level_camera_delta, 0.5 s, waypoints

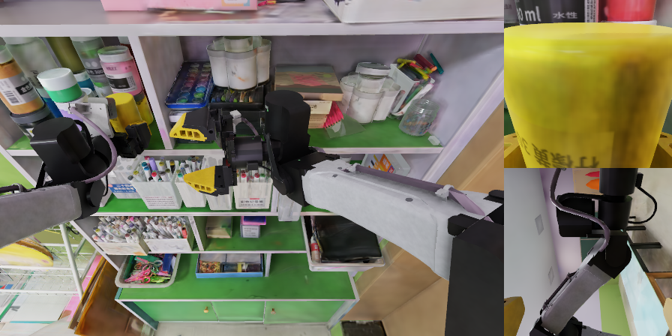R -117 257 300, -100 1 -9, 1 100 -2, 94. L -302 303 475, 10 2 99, 99 -2 -10, 65. Camera 617, 0 69 73, 100 1 0

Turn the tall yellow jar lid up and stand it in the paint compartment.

R500500500500500499499 L501484499500499500487
